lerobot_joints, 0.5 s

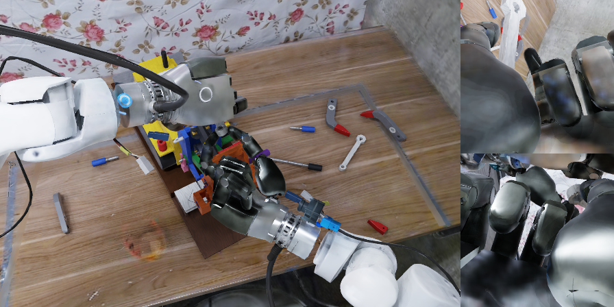R joints -73 -47 -33 -156 143 20 -6, 410 -3 420, 93 -1 38, -13 -95 30, 14, tips 54 -142 239, 54 -167 239, 48 -134 149, 70 -130 139, 78 -143 115. L joints 10 45 24 -118 50 -60 -26, 478 -8 405, 58 -29 -76, 1 -93 37, 32, tips -26 136 239, -27 177 239, -7 147 143, 14 148 139, 24 161 123. Camera 64 92 893, 54 -16 -83, -29 -96 0
{"right_j1.pos": -73.1, "right_j2.pos": -46.9, "right_j3.pos": -33.1, "right_j4.pos": -156.2, "right_j5.pos": 143.2, "right_j6.pos": 20.1, "right_j7.pos": -5.5, "right_grip.pos": 15, "right_thumb_x.pos": 53.5, "right_thumb_y.pos": -142.1, "right_thumb_z.pos": 238.9, "right_index_x.pos": 53.9, "right_index_y.pos": -166.7, "right_index_z.pos": 239.2, "right_middle_x.pos": 48.3, "right_middle_y.pos": -134.0, "right_middle_z.pos": 149.2, "right_ring_x.pos": 70.2, "right_ring_y.pos": -130.1, "right_ring_z.pos": 139.0, "right_little_x.pos": 78.3, "right_little_y.pos": -142.9, "right_little_z.pos": 115.4, "left_j1.pos": 10.2, "left_j2.pos": 44.8, "left_j3.pos": 24.2, "left_j4.pos": -118.5, "left_j5.pos": 49.7, "left_j6.pos": -60.0, "left_j7.pos": -26.4, "left_grip.pos": 34, "left_thumb_x.pos": -26.3, "left_thumb_y.pos": 136.1, "left_thumb_z.pos": 239.2, "left_index_x.pos": -26.7, "left_index_y.pos": 176.7, "left_index_z.pos": 239.5, "left_middle_x.pos": -6.8, "left_middle_y.pos": 147.5, "left_middle_z.pos": 142.7, "left_ring_x.pos": 13.8, "left_ring_y.pos": 148.2, "left_ring_z.pos": 139.1, "left_little_x.pos": 24.2, "left_little_y.pos": 161.2, "left_little_z.pos": 122.7}

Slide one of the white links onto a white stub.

{"right_j1.pos": -73.1, "right_j2.pos": -46.9, "right_j3.pos": -33.1, "right_j4.pos": -156.2, "right_j5.pos": 143.2, "right_j6.pos": 20.1, "right_j7.pos": -5.5, "right_grip.pos": 0, "right_thumb_x.pos": 53.5, "right_thumb_y.pos": -141.9, "right_thumb_z.pos": 239.0, "right_index_x.pos": 53.9, "right_index_y.pos": -166.6, "right_index_z.pos": 239.2, "right_middle_x.pos": 48.3, "right_middle_y.pos": -134.0, "right_middle_z.pos": 149.1, "right_ring_x.pos": 70.2, "right_ring_y.pos": -130.1, "right_ring_z.pos": 139.0, "right_little_x.pos": 78.3, "right_little_y.pos": -142.9, "right_little_z.pos": 115.4, "left_j1.pos": 10.4, "left_j2.pos": 45.8, "left_j3.pos": 25.9, "left_j4.pos": -119.1, "left_j5.pos": 51.7, "left_j6.pos": -58.3, "left_j7.pos": -24.1, "left_grip.pos": 17, "left_thumb_x.pos": -23.1, "left_thumb_y.pos": 142.6, "left_thumb_z.pos": 236.1, "left_index_x.pos": -24.0, "left_index_y.pos": 168.8, "left_index_z.pos": 236.2, "left_middle_x.pos": -6.8, "left_middle_y.pos": 147.5, "left_middle_z.pos": 142.6, "left_ring_x.pos": 13.8, "left_ring_y.pos": 148.2, "left_ring_z.pos": 139.1, "left_little_x.pos": 24.2, "left_little_y.pos": 161.2, "left_little_z.pos": 122.7}
